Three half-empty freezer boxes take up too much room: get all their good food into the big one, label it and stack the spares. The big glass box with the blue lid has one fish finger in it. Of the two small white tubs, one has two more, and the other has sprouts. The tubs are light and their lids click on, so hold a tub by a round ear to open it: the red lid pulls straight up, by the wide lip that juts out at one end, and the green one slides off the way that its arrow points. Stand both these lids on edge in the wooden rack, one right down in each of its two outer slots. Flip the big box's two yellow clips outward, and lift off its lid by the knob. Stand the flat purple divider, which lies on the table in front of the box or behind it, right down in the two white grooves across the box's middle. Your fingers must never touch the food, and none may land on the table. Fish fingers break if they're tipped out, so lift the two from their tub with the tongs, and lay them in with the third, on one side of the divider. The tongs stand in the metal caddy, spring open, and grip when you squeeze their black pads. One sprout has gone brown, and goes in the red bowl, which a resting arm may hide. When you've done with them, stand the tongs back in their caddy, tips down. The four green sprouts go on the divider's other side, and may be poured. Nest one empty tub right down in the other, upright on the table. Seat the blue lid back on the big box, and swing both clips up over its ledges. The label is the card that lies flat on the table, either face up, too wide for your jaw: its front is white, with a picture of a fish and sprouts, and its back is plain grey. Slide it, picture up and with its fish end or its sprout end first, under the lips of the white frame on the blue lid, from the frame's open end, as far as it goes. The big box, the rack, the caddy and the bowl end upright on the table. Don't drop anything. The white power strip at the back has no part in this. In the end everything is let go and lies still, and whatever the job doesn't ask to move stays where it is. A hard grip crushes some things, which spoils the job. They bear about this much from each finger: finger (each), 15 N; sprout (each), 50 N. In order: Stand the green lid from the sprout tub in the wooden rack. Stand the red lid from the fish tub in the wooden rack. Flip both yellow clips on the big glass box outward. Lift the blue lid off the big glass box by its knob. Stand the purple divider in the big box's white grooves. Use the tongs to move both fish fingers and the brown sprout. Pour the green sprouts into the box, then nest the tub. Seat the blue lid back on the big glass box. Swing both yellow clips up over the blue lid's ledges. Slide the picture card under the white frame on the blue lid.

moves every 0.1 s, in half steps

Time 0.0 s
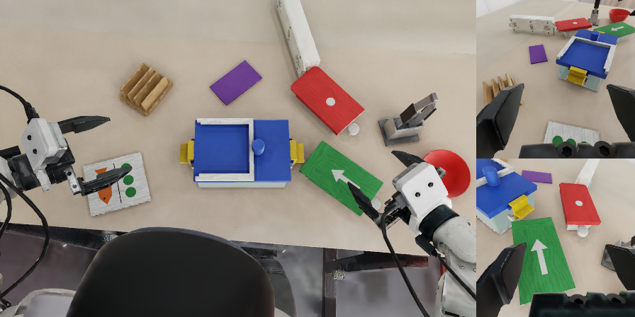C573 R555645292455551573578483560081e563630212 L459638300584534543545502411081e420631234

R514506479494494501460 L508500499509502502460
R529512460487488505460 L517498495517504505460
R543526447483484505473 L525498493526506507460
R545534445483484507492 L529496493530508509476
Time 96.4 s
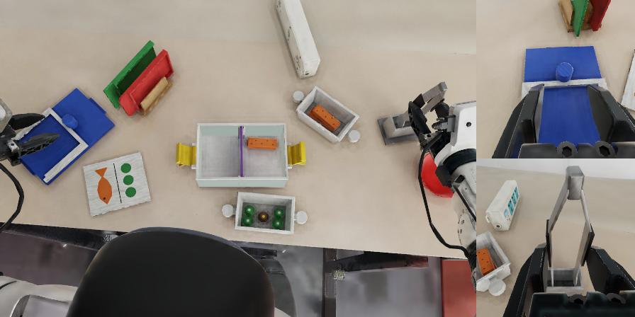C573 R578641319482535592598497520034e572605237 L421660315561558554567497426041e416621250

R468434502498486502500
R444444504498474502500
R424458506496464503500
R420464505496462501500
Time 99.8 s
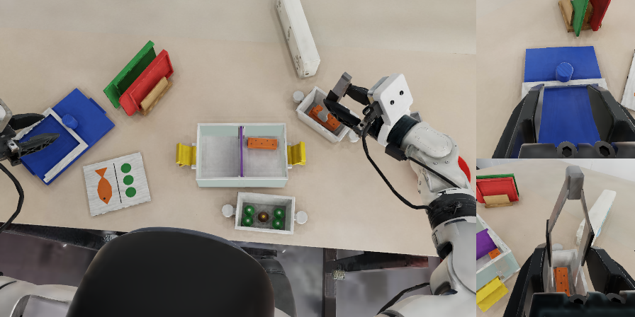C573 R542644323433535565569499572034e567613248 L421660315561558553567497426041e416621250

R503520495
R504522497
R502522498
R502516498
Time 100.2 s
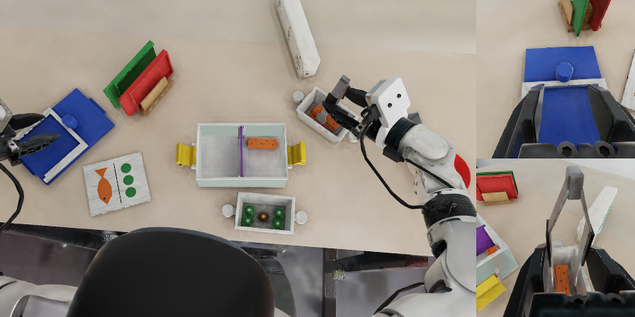C573 R542647324433535565569499572034e566614249 L421660315561558553567497426041e416621250

R501510496
R503506495498498500490
R501506496
R503506495498500500492
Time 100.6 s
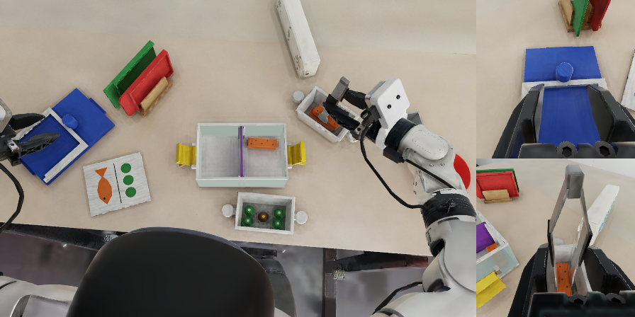C573 R542647323432535564568499573030e566615249 L421660315561558553567497426041e416621250

R502504498498500500494
R502504498498500500494
R500504498498500500494
R500504498498500500504
R500504498
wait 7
R500482500
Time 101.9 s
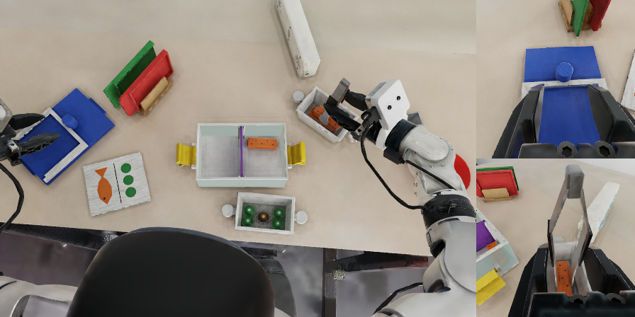C573 R543648323432536564569500573030e566614249 L421660315561558553567497426041e416621250

R500464500
R492438501502496500500
R483420505504492501500
R465430507504478501500
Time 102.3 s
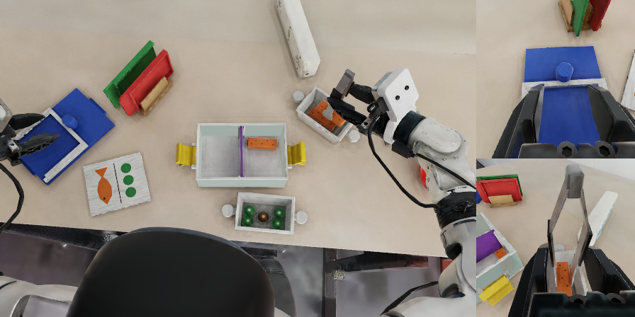C573 R542640322430537561566500575030e568610249 L421660315561558553567497426041e416621250

R450446505502466502500
R444460504502458500500
R449468501502458498500
R447476489502458498500
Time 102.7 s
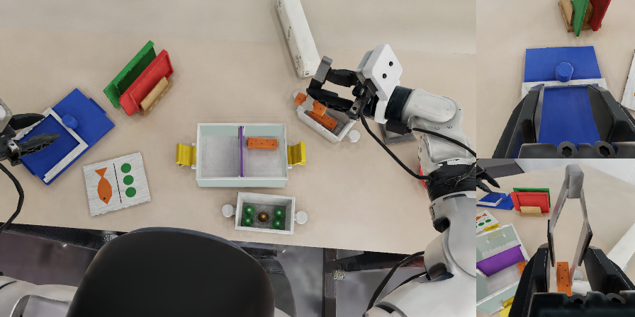C573 R530633323416535542545501589030e564608255 L421660315561558553567497426041e416621250

R449482479502458498500
R448490459501460496500
R445496447504460497500
R457498453504470497500
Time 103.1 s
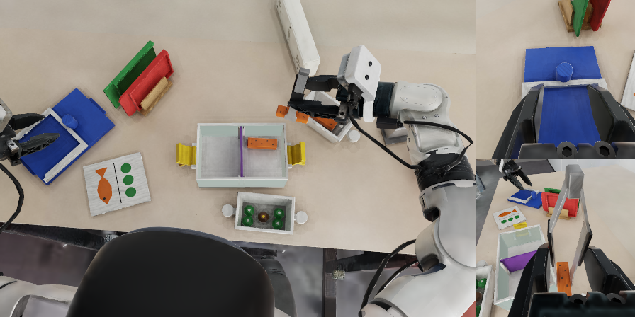C573 R522632316409536522524501597030e562608257 L421660315561558553567497426041e416621250

R459500455502472500500
R466502458502476498500
R466502458502476498500
R471502465504480499500
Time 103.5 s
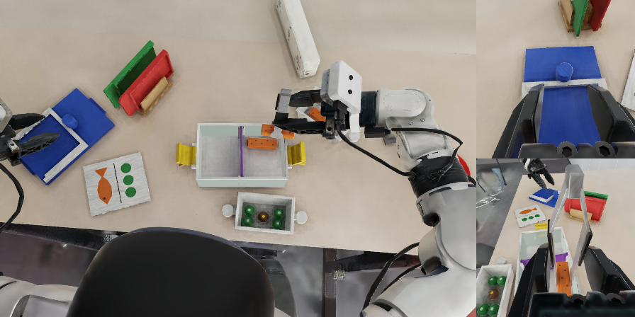C573 R516632310407536510512502599030e563608257 L421660315561558553567497426041e416621250

R482500477504486499500
R485500483504490499500
R485498484504490499500
R485498484504490499500
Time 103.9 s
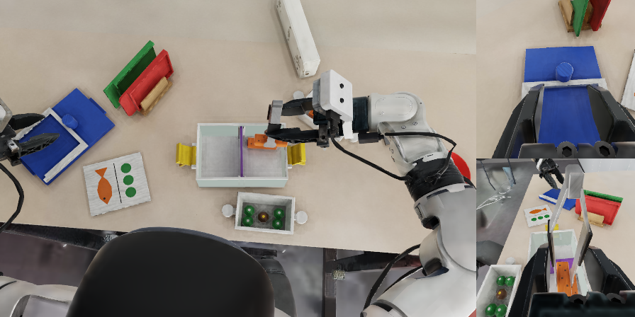C573 R513633305407536503504502600030e563608256 L421660315561558553567497426041e416621250

R487498486502490500500
R487500486502492500500
R487500484502492500500
R487498486504492499500
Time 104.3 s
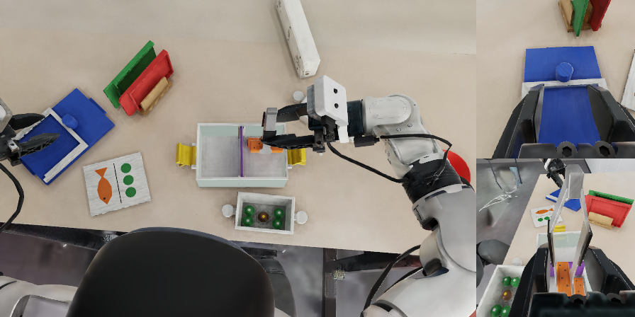C573 R511633303407535499500502600030e563609256 L421660315561558553567497426041e416621250

R493498493504494499500
R496498499
R498496500
R498496500
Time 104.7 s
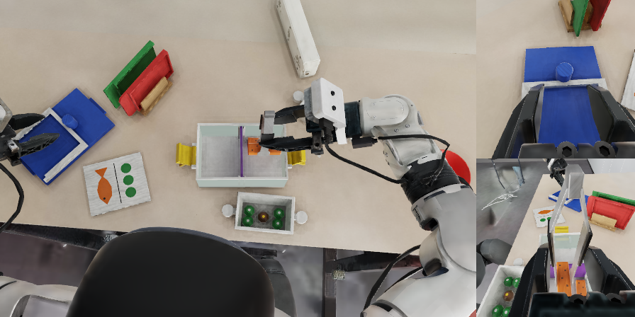C573 R510633302407535497498502600030e563609256 L421660315561558553567497426041e416621250

R498496502
R498496502
R498496502
R498496502
R498496502
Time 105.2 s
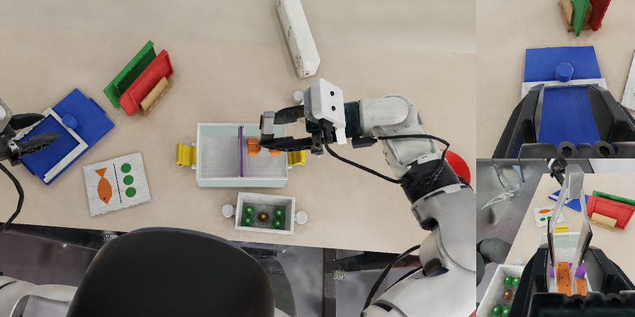C573 R510633302407536497498501600030e563609256 L421660315561558553567497426041e416621250

R498496502
hold
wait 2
R500514502502500500500
R501528504
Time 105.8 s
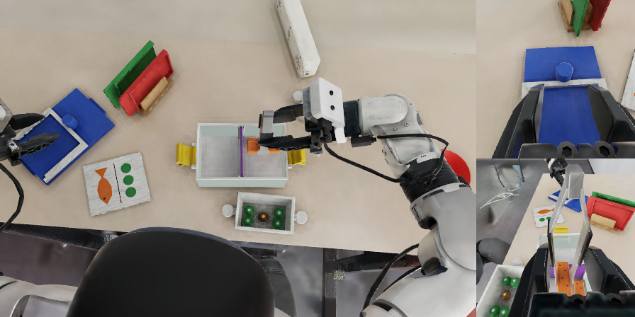C573 R510634302407536497497500600030e563609256 L421660315561558553567497426041e416621250

R501544504
R504554501
R504556499
R506550497
